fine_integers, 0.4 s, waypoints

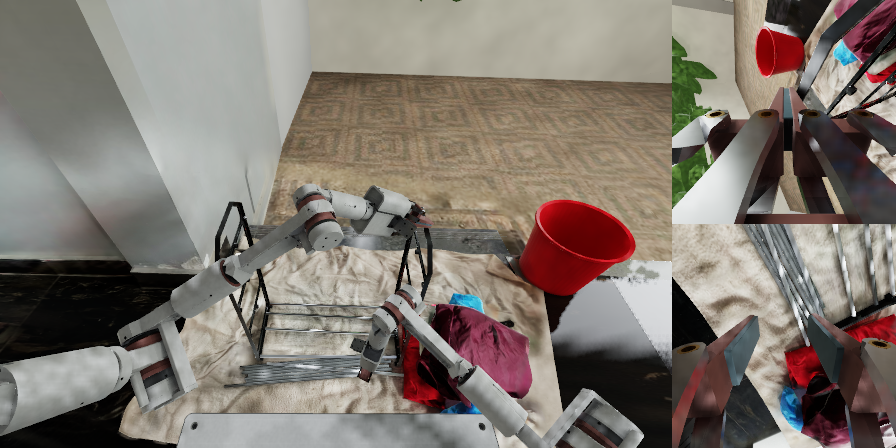R 447 -84 184, 13 1 -99, 89 -43 12, 44. L 603 -189 560, 39 -74 -55, -26 48 -84, 0. Base. Camera 113 1 1045, 71 0 -71, 0 -100 0
44716,-8362,18389,26006,16342,1811,4369,60272,-18917,55985,-6238,25010,-13515,0,0,0,0

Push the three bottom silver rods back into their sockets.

48650,-7413,11402,23512,19557,818,4444,60206,-18847,55535,-6334,25259,-13159,0,-2,-1,1
